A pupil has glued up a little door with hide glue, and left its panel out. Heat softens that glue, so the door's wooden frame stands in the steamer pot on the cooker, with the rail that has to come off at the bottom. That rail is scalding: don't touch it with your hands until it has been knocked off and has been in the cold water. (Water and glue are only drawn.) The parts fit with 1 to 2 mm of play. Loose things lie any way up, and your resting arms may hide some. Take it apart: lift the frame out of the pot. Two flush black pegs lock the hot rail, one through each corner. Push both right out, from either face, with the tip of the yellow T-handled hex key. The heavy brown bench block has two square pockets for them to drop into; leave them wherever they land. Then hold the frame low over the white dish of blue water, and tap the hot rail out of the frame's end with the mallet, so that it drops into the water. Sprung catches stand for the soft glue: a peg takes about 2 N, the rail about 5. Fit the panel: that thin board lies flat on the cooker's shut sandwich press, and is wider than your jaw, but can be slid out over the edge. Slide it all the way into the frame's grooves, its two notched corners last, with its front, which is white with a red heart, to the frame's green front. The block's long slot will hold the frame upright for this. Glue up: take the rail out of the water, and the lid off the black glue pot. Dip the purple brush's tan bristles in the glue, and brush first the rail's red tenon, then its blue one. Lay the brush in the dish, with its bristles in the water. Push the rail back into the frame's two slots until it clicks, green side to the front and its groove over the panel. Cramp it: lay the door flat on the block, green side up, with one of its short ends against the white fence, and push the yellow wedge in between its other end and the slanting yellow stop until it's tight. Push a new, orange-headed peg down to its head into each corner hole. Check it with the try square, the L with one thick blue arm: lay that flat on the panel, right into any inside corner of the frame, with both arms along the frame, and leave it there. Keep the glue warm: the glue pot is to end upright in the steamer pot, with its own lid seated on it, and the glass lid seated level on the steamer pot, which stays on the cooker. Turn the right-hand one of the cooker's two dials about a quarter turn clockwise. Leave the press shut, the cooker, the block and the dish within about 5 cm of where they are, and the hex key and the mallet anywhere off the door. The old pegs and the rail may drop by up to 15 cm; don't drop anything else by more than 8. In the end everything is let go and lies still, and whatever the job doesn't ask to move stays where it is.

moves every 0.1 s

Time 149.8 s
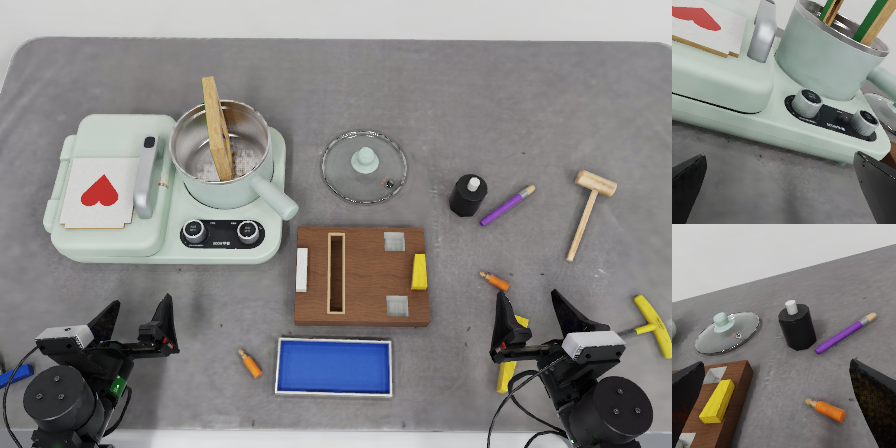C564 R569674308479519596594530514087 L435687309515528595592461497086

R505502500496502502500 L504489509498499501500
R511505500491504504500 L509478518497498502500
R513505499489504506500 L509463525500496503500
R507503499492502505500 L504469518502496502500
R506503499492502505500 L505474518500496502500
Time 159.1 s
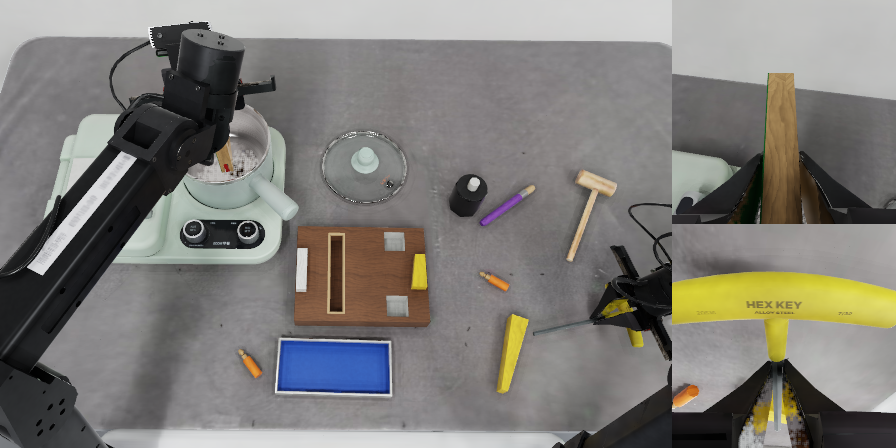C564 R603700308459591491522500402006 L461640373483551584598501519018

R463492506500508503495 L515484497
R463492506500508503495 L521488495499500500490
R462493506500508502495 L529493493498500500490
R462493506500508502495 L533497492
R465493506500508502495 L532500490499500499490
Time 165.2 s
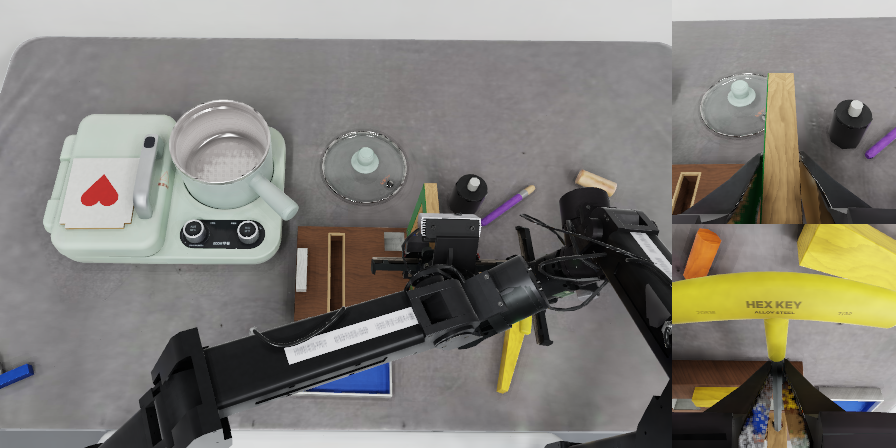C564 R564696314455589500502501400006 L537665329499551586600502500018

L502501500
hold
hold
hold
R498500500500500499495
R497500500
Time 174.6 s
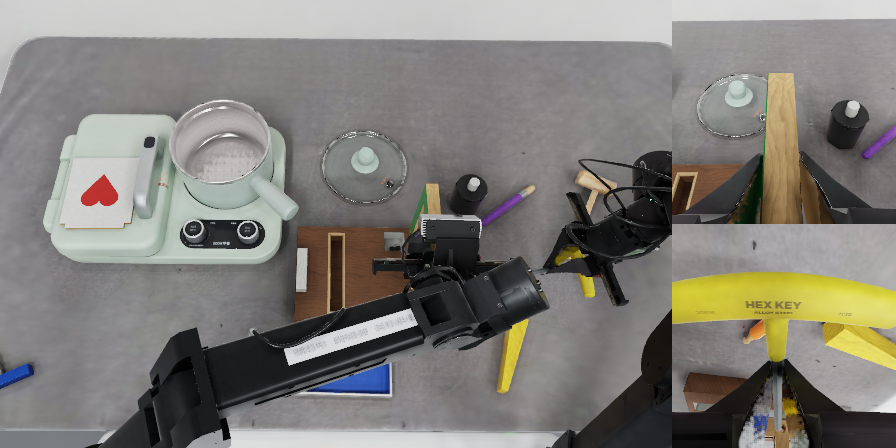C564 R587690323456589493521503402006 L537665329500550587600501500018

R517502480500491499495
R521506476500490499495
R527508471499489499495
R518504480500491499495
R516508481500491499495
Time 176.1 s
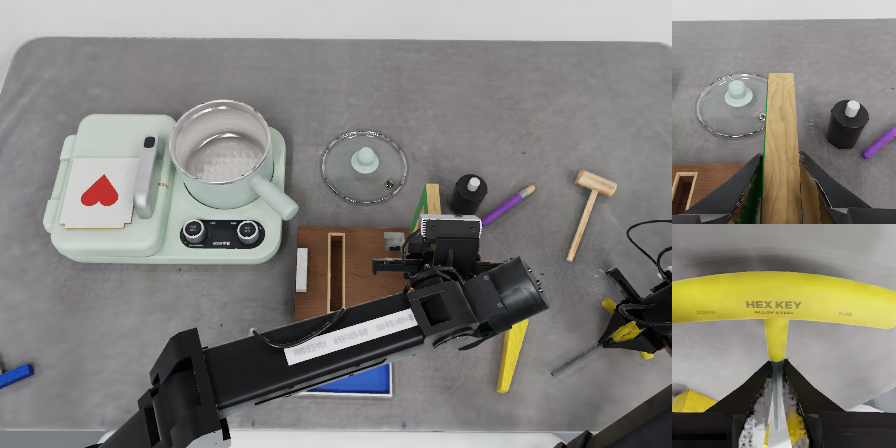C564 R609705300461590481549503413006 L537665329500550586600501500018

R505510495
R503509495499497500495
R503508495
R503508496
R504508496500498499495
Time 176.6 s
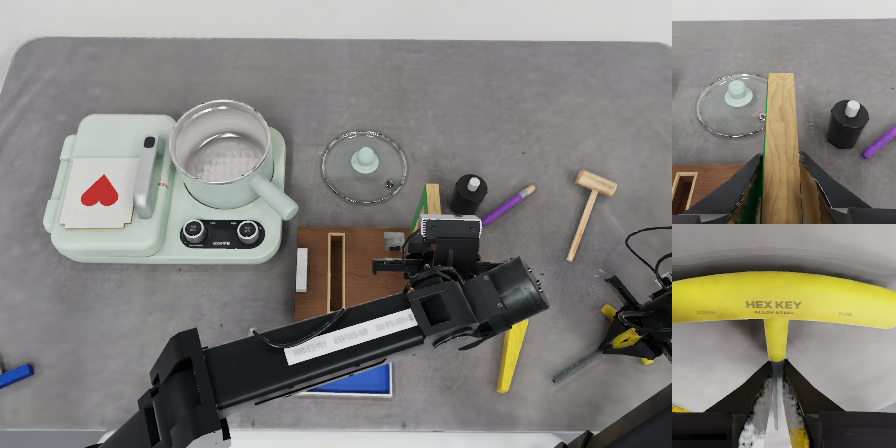C564 R611709298462590481550503414006 L537665329500550586600501500018

R503506496
R502503497
R501501498
R500501498
R500501498
hold
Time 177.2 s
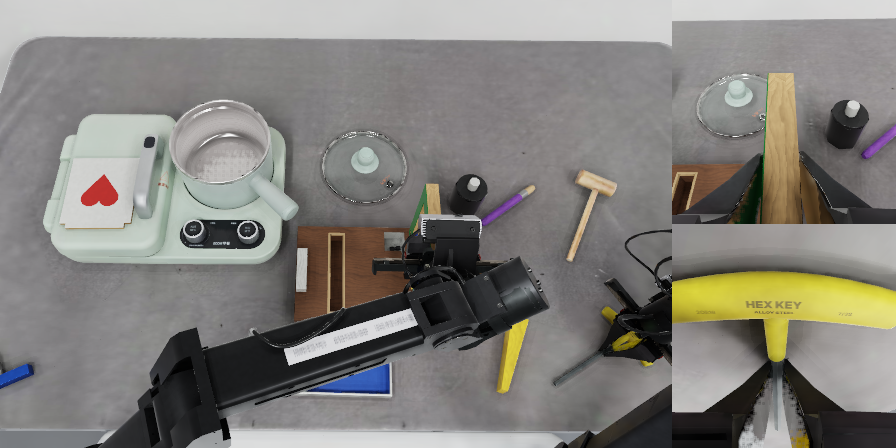C564 R611710298462591481551503414006 L537665329500550586600501500018

hold
hold
R500501499499499500540
R500500499499499500540
R500500500499500500540
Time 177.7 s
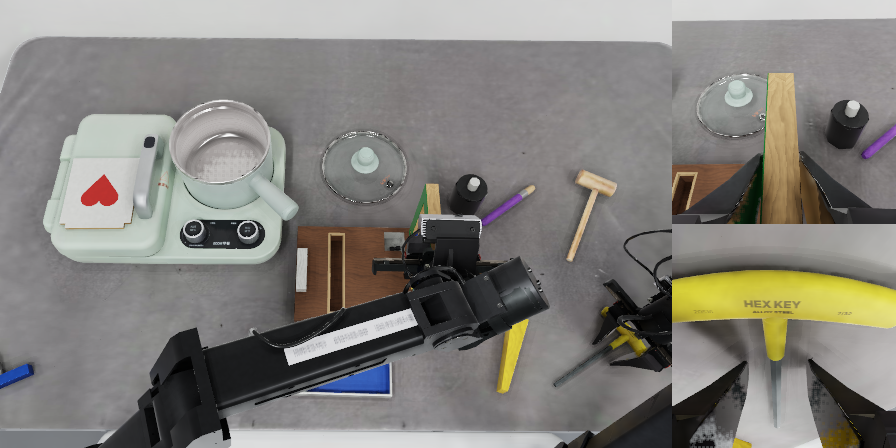C564 R611710297462590480552502415041 L537665329500550586600501500018

R500500500500500500540
R505489504501498500537
R509479507502496500522
R508478509505492500507
R504483509506488500500
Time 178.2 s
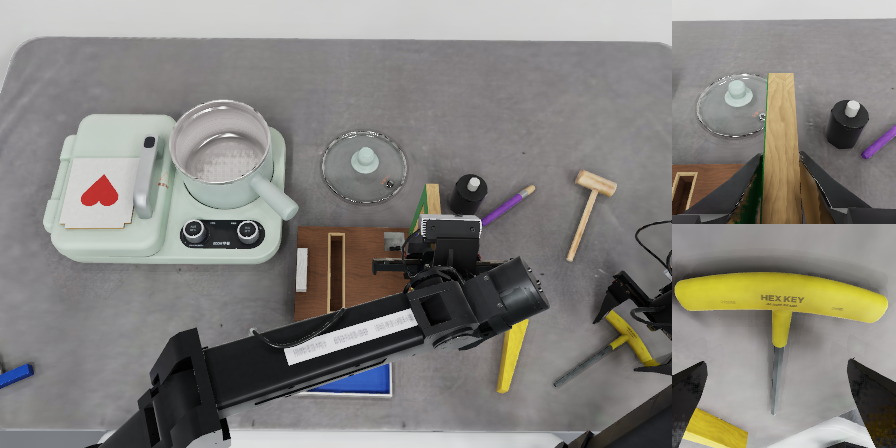C564 R614705300464591480558505419084 L537665329500550586600501500018

R501489511508484499500
R500492512510481499500
R501494513510480498500
R502494514511480498500
R501494515511479497500
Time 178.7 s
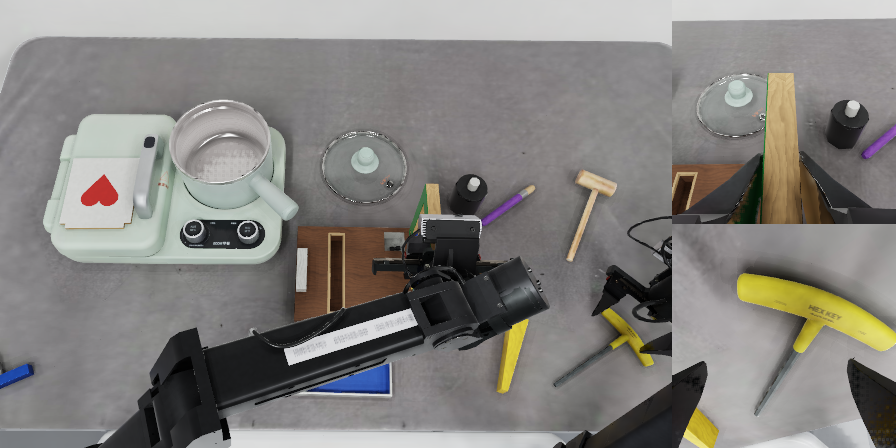C564 R614702304472595483579512440084 L537665329500550586600501500018

R501494515511479497500
R501495515510479497500
R501495514510479498500
R501495514510479497500
R501495515509479497500
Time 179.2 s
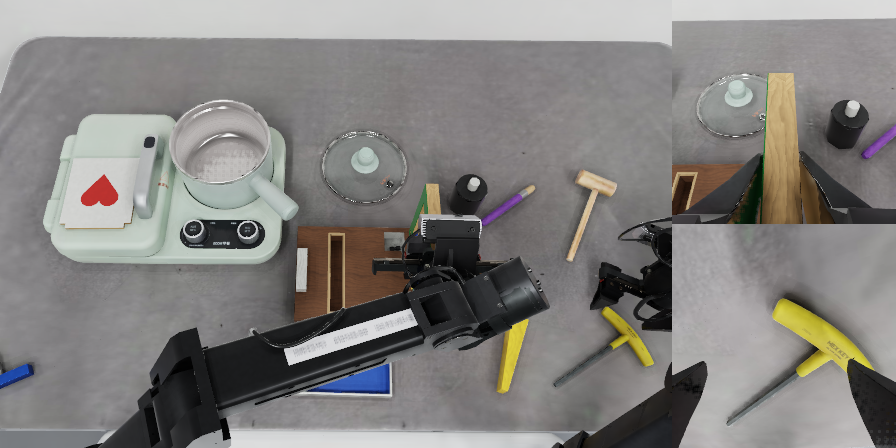C564 R613700309481598488595514471084 L537665329500550586600501500018

R500495515509479497500
R500495515509478497500
R501495516509478496500
R501496515508478496500
R500496515508479496500
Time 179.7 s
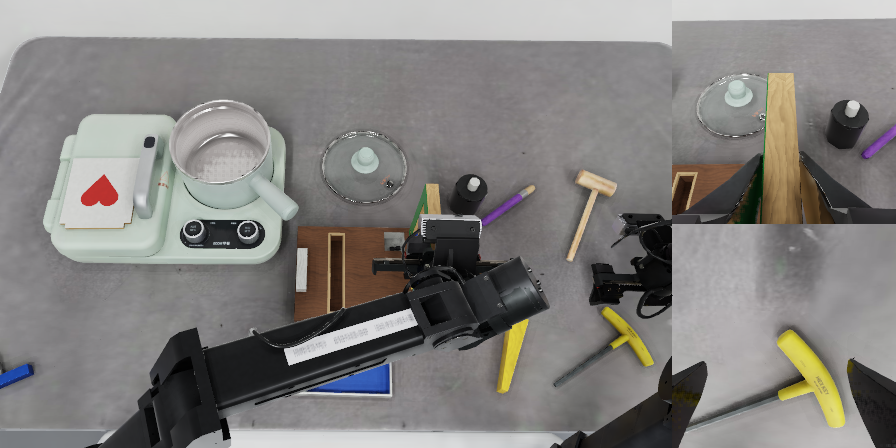C564 R614699314491599494599510506084 L537665329500550586600501500018

R500495515508479496500
R499495515508478496500
R500496515508478496500
R500496515507478496500
R500496515507478496500
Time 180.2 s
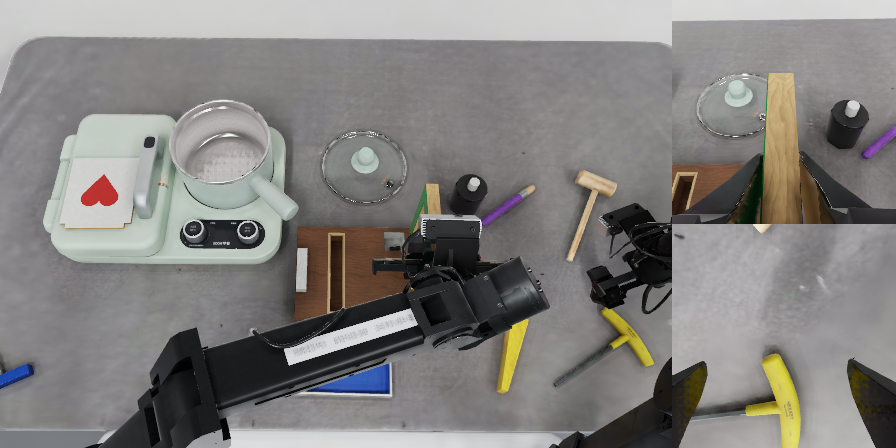C564 R614698319499600501592501539084 L537665329500550586600501500018

R499496516507478495500
R499496516507478495500
R499496516507478494500
R499496516507478494500
R499496516506478494500
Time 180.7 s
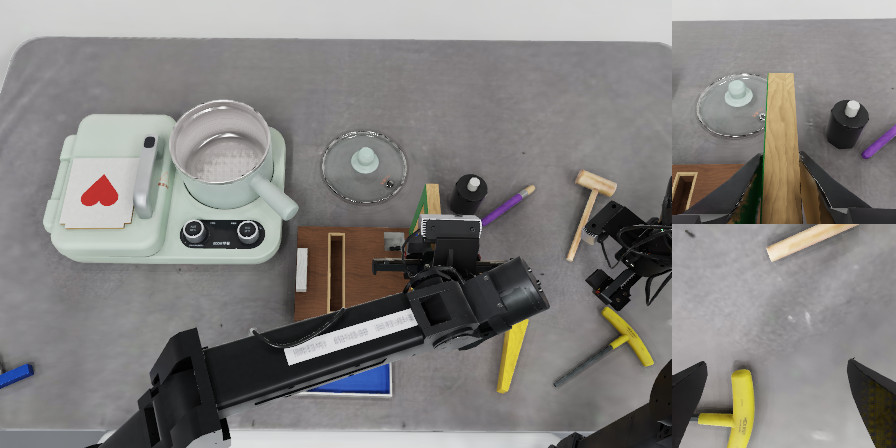C564 R614697324506599509573489567084 L537665329500550586600501500018

R499496516506478494500
R499497516506478494500
R499497516506479493500
R499497517505479493500
R499496517505478493500
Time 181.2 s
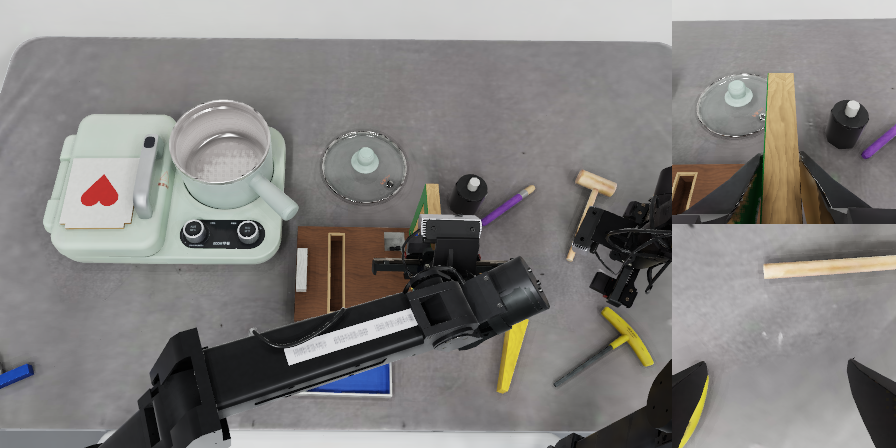C564 R614697329513598518546478586084 L537665329500550586600501500018

R499496516505478492500
R499497516505479492500
R498497517505479492500
R498497517504479491500
R498497517504479491500
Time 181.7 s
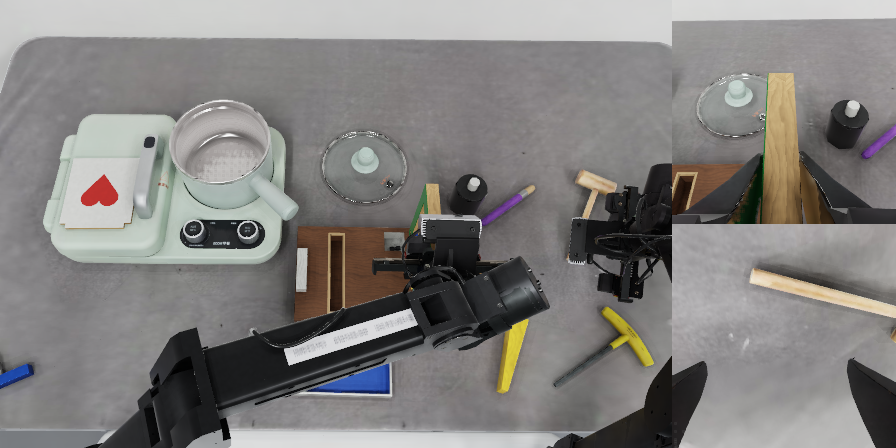C564 R614698334519594526512471595084 L537665329500550586600501500018

R499497517504479491500
R499497516504479491500
R499497516504479490500
R498497516504479490500
R498497517504479489500
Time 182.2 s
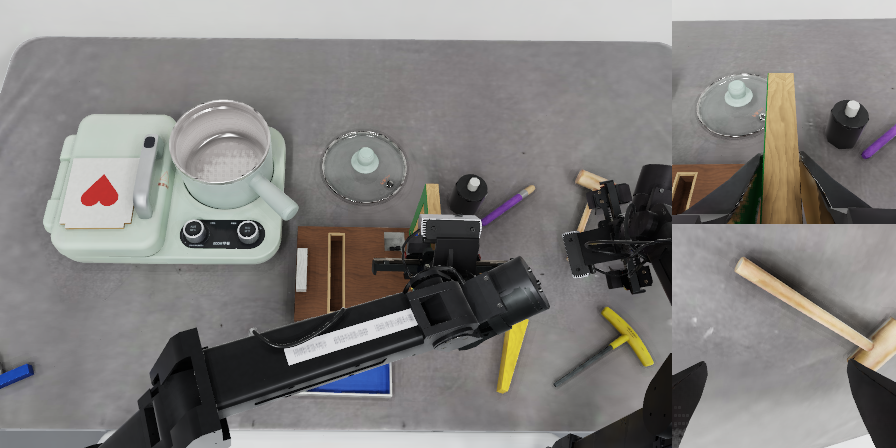C564 R615699339524590536477469592084 L537665329500550586600501500018

R498497517503479489500
R499497517503480489500
R499498517503480488500
R498500516503480488500
R498499517503480488500
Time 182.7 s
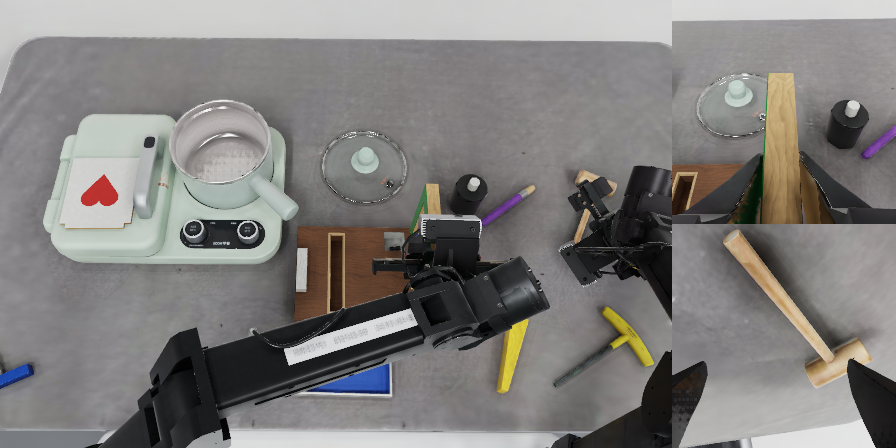C564 R615699345528584546445475579084 L537665329500550586600501500018

R499499517502481487500
R499499517502481486500
R499499516502481486500
R499499515502483487500
R499498514502485489500
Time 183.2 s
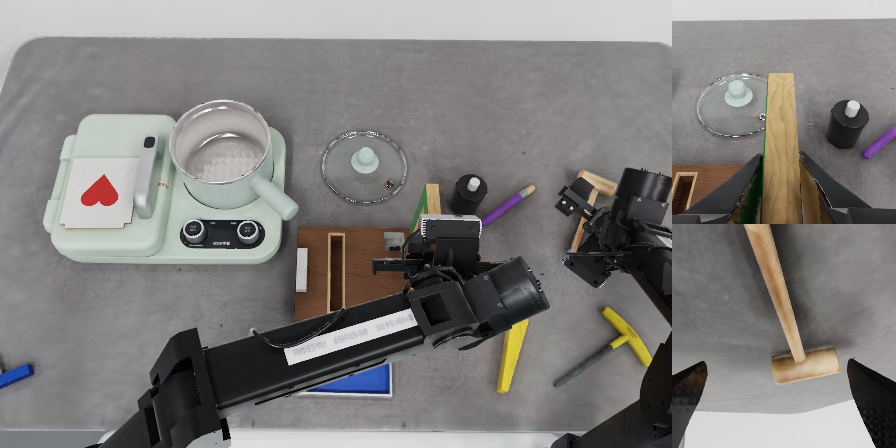C564 R616700351531578555422488561084 L537665329500550586600501500018

R498498512502487491500
R498499512502488491500
R498499512502488491500
R498499512501488491500
R499498509501492494500
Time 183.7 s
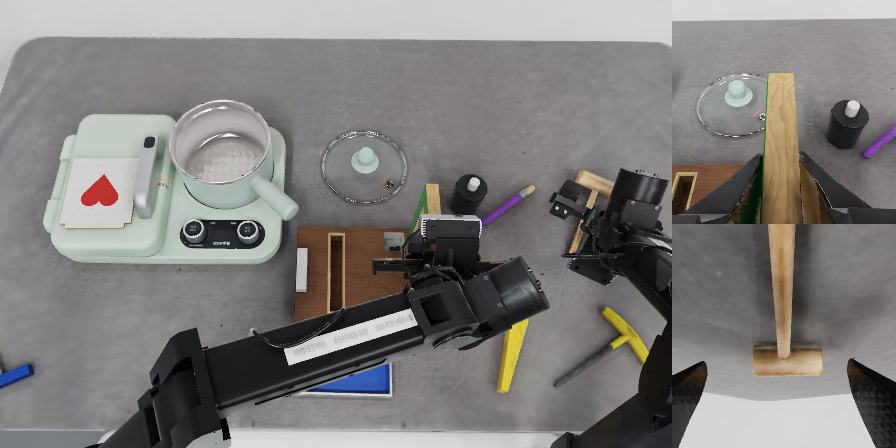C564 R616701355531573560412500547084 L537665329500550586600501500018

R498497506501495497500
R498497504502498499500
R498497503
R498497503
R499497503
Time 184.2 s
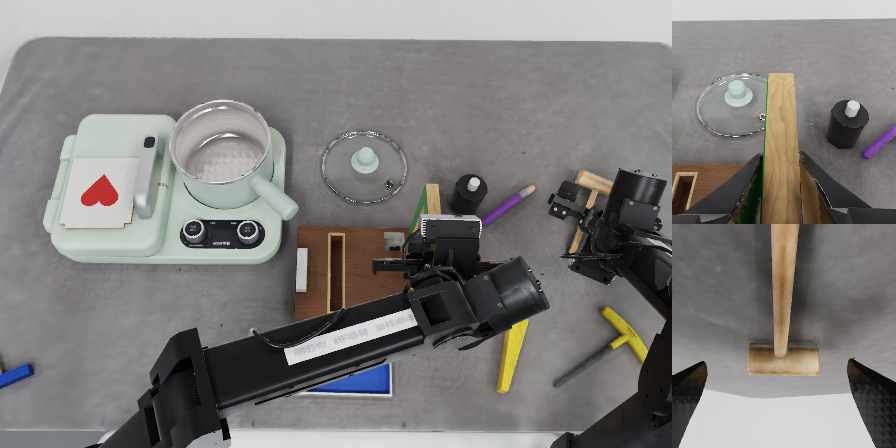C564 R616701355532573561411501545084 L537665329500550586600501500018

R499498503
R499498502
R499499501
hold
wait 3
R503507508499500500460
